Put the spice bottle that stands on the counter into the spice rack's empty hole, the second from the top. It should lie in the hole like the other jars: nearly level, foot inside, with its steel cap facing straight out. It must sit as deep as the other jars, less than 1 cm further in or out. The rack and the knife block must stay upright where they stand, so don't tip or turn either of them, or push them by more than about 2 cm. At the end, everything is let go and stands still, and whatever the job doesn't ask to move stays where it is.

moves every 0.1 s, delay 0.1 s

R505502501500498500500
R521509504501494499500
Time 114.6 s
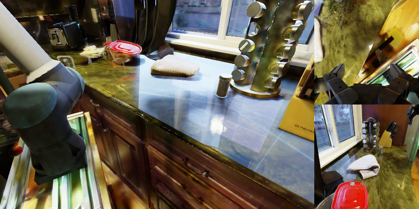C535 R492508373500600500473500404085

R542520508501488497500
R561533514502482495500
R573545518502476494500
R579555522502472494500
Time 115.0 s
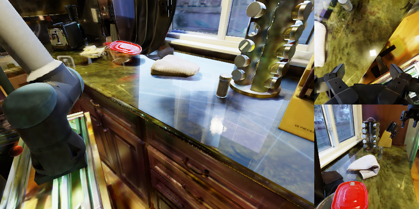C535 R516520378507600503497503400085

R580564525502470493500
R575569527501470492500
R566571527501471492500
R555568525500473493500
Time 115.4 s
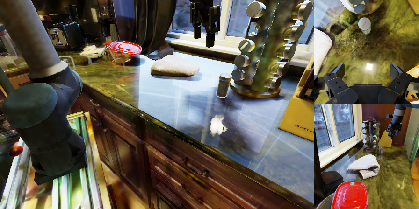C535 R542543387516598509533503406085

R542561522500477494500
R530549518500482495500
R516533512500489497500
R505517506500495500500
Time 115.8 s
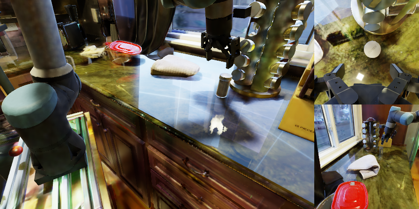C535 R553557392520597512551500414085

R499507502
R497504501
R498504501
R498503501
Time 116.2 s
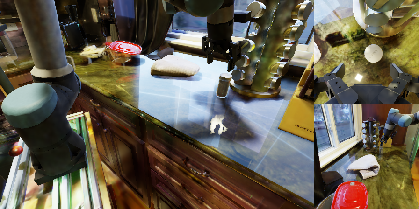C535 R553558392520597512552500415085

R498503501
R498502501
R499502501
hold
hold
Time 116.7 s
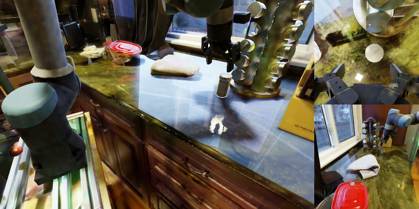C535 R553559393519597512552500415085

hold
hold
R506501500500500500485
R511502500500500500485
R515503500500500500485
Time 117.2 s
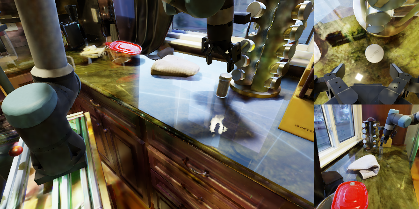C535 R555560393519597512552501415071

R513505499
R511507499
R510507499500501499500
R509506499
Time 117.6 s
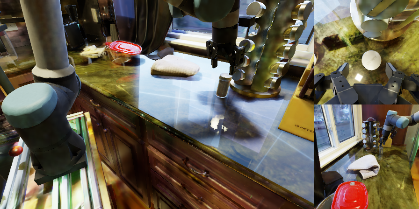C535 R558563393519597512552501415070

R508506499
R506506498
R505506498
R505505498
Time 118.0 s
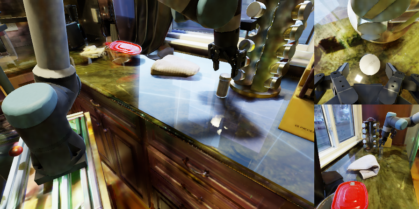C535 R560565393519597512552500415070

R504506499
R504505499
R503504498
R502504498500501500500
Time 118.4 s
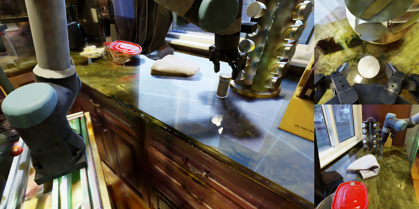C535 R561567393519597512552500415070

R502504498
R502504499
R501504499
R501503499
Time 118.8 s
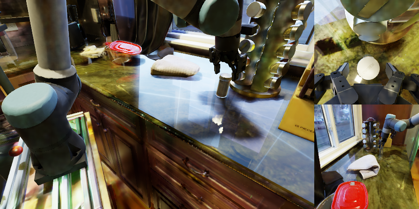C535 R561568393519597512552500414070

R501503498
R501503499
R501503499
R501503499
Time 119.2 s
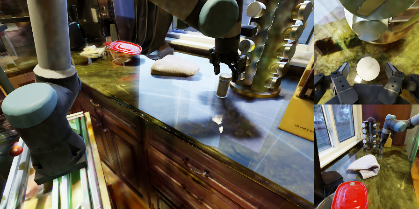C535 R561569393519597512552501414070

R501503498
R501504499
R501504499
R501504499
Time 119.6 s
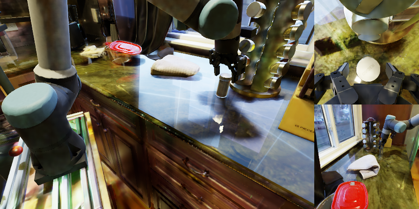C535 R561570393519597512552501414070

R501503498
R501503498
R501502498
hold
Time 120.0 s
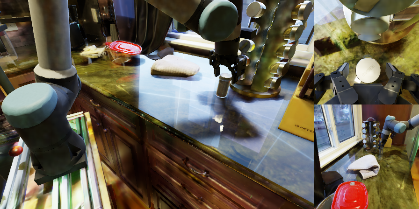C535 R561571393519597512552501414070

hold
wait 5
R500500500500501500460
R500500500500501500460
R500500500500501500460
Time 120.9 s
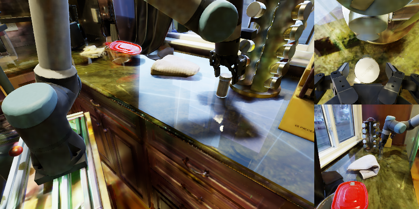C535 R561571393519597512551500414055

R500500501500500500460
R500500501500500500460
R499500501500500500460
R500500500500500500460
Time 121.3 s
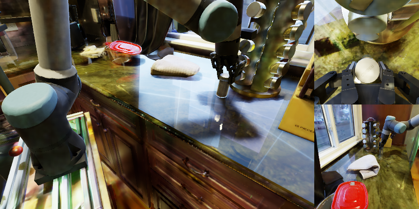C535 R561571393520597512551500414042

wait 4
R498494500502500496490
R497489499505500491490
R496484498507500488490
R497482497508500487490
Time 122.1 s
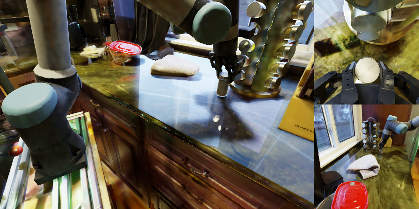C535 R560569393527595516551500414042

R497481497508500487490
R497480497508500487490
R497480497507500487490
R497480497507500487490
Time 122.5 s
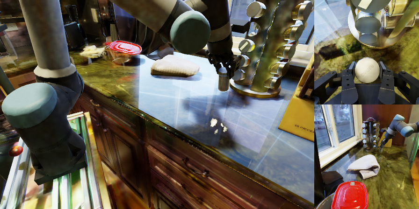C535 R559563392541588525551501414041

R497480497507500486460
R498480498508499486460
R498479498508499486460
R498480498508500487490
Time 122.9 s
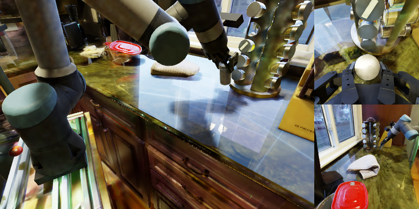C535 R558556391556576534551501414041

R498479497507500487490
R498480498507500487490
R498479498507500487490
R498480498508500487490
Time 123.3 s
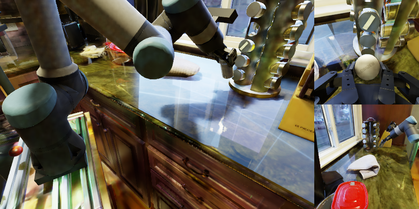C535 R557551391565565540552501414041

R498479498508500487490
R499480498508500487490
R499480499507500487490
R500481498507500487490
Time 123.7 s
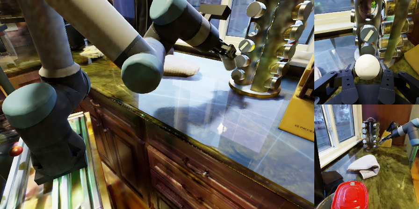C535 R557544390574550545552501414041

R499481499507500487490
R500481499508500487490
R500481500508500487490
R501482499508500488490
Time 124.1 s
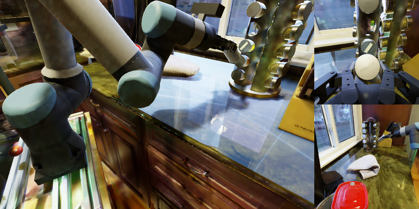C535 R557537390581531550552500415041

R501482500508500488490
R501482500508500488490
R501482500507500487490
R502481500507500487490
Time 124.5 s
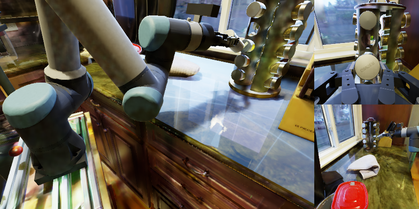C535 R557531390585513552552501415041

R503481500507500487490
R504481501508500487490
R503488500505500492490
R501493500502500496490
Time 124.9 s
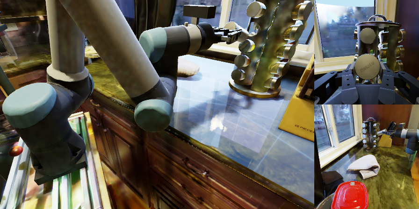C535 R558526391585499552552501415041

R500497500
R500497500
R500497500
R499498500
R499498500
hold
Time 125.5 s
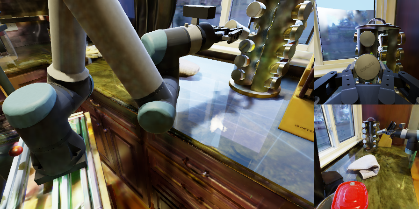C535 R558526391585498552552500415041

hold
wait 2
R503500502502500498490
R505501505503500495490
R507502507504500494490
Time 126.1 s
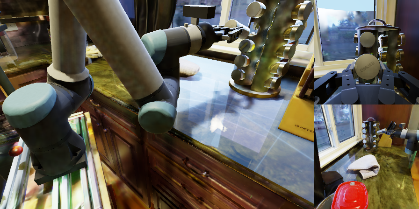C535 R559526391585495552552500415041

R507502507503501494490
R505501504502501497490
R506501504502500498490
R506501504502500499490
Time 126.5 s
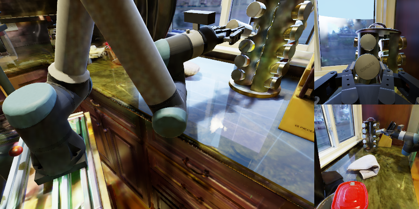C535 R560525393585489551551500414041

R506501504
R505501504
R505501504
R505501504
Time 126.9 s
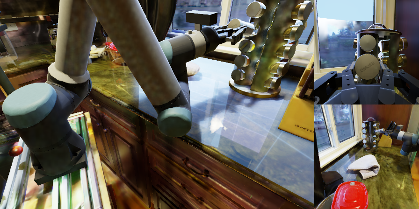C535 R562525394585487551551500414041

R504501503
R504501503
R504502503
R504502503
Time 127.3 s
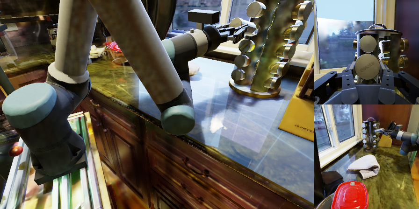C535 R564525395585487551551500414041

R504502503
R504501503
R503502503
R503502502
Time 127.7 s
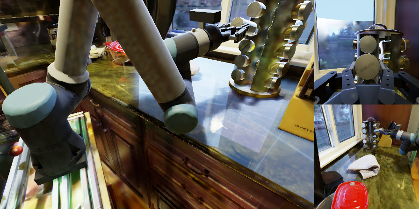C535 R565524395585487551551500414041

R503502502
R503502502
R503502503
R503502503
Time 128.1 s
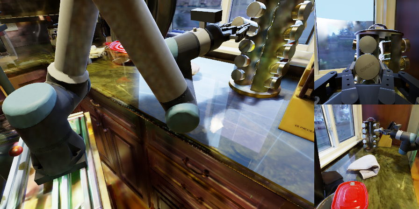C535 R565524396585487551551500414041

R503502502
R503503502
R503503502
R504503502
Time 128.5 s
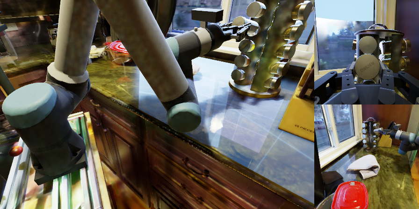C535 R566524396585487551551500414041

R503503501
R502503501
R501502501
R501502501
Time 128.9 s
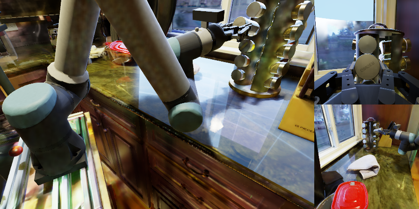C535 R567524396585487551551501414041

hold
hold
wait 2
R501502502501500498490
R502504503502500496490
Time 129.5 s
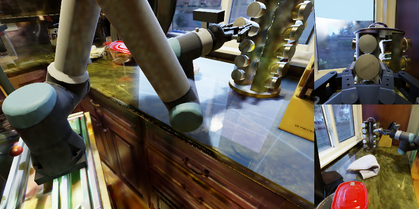C535 R567525397585487551551501414041

R504506504502500495490
R505505503502500496490
R507504504502500496490
R508504505503499497490
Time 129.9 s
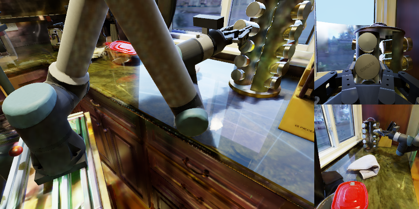C535 R569527398584481550551500414041

R506503504
R506503504502500498490
R506502504
R507503505501500498490
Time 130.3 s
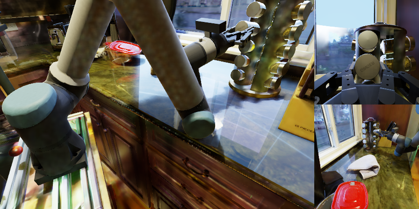C535 R572528399584477550551500414041

R506501504
R506501504
R505501504
R505501503
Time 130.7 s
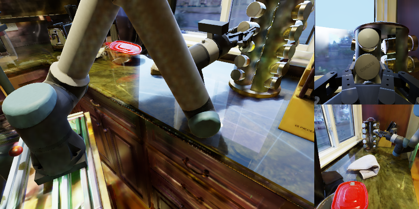C535 R574528401583476550551500414041

R503501502
R503500502
R503501502
R504501502
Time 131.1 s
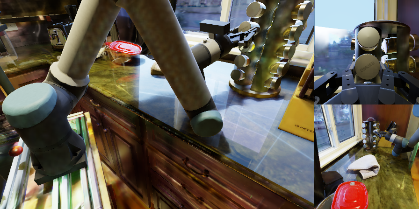C535 R575528402583476550552500414041

R504501502
R503501502
R503501502
R502501501
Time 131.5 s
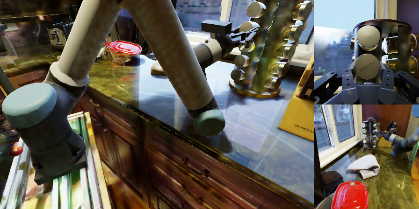C535 R576528402583476550552500414041

R502500501
R502501501
R503501501
R503501501
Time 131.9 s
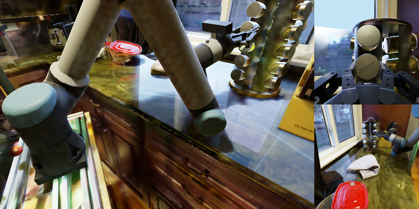C535 R577528402583476550552500414041

R503500501
R503501501
R503501501
R503501501
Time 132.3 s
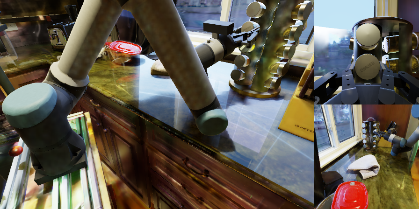C535 R578529403583476550552500414041

R502500501
hold
hold
hold
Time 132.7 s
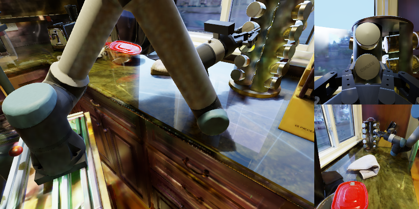C535 R578528403583476550552500414041

hold
R500500500500500500525
R499500500500500500525
R499500500500500500525
R499500500500500500521
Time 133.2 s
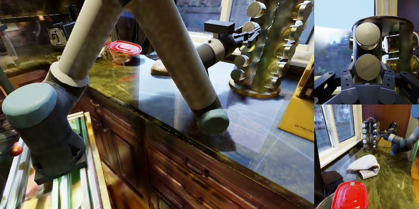C535 R578529403583476550552500414058

R494499497500500500508
R489497494
R485496491
R485495491
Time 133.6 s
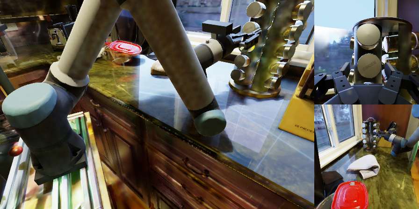C535 R575528402583477550552500414066

R485495490
R486495491
R489495492
R490493493
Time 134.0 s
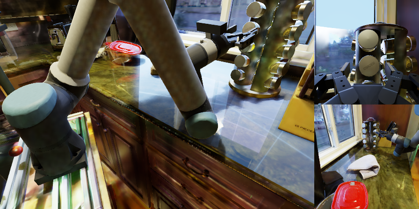C535 R571527399583477550552500414066

R490490493
R488488492
R488487492
R488487492
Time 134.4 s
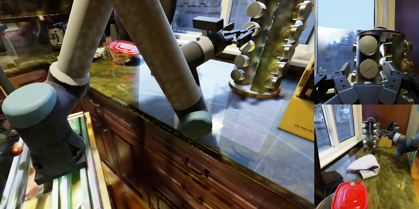C535 R567524397583477550552500414066

R488487492
R488488492
R489489492
R493493495
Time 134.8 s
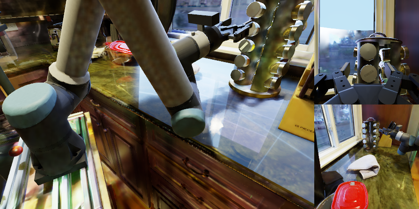C535 R563520394583476550552500414066

R496496497
R499499498
R499499498
hold
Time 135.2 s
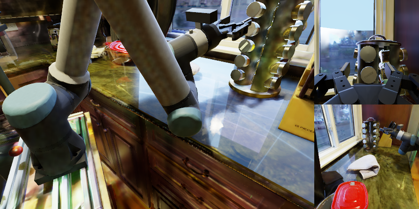C535 R562520394583476550552500414066

hold
hold
hold
hold
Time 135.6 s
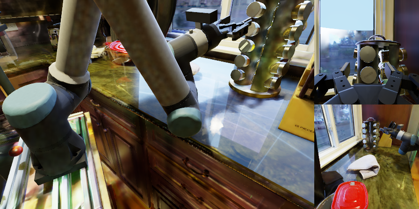C535 R562519394583476550552500414066

hold
hold
hold
hold
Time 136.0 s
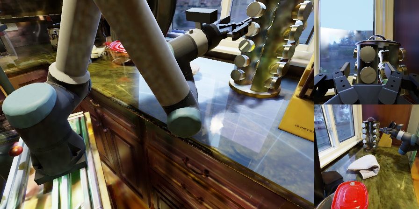C535 R562519394583476550552500414066

hold
hold
hold
hold
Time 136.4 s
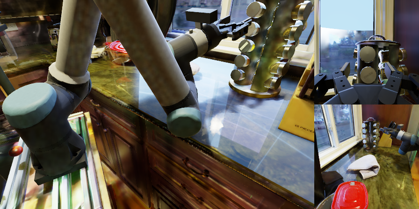C535 R562519394583476550552500414066

done
